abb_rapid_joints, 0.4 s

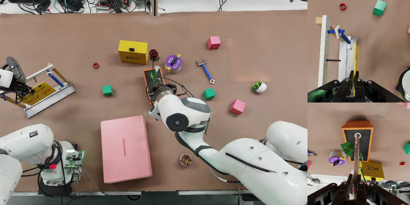R joints -27 -43 94 -137 -3 163 -112, 305 -6 238, 70 13 -70, -21 98 -3, 12. L joints 24 -46 2 -169 -14 127 88, 285 622 229, 14 -16 -98, -82 -57 -2, 4. Camera -77 22 1045, 34 0 -94, -1 -100 0
T_ROB_R: MoveAbsJ [-26.9,-42.9,93.8,-137.1,-2.8,163.0,-111.6], vmax, fine, tool0;
T_ROB_R: g_MoveTo 12.1;
T_ROB_L: MoveAbsJ [23.8,-46.2,1.9,-169.2,-13.5,126.5,88.1], vmax, fine, tool0;
T_ROB_L: g_MoveTo 4.3;

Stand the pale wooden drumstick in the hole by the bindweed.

T_ROB_R: MoveAbsJ [-27.0,-42.9,94.0,-137.1,-2.8,163.1,-111.5], vmax, fine, tool0;
T_ROB_R: g_MoveTo 0.1;
T_ROB_L: MoveAbsJ [24.8,-40.4,1.6,-166.4,-11.7,129.6,89.0], vmax, fine, tool0;
T_ROB_L: g_MoveTo 0.0;
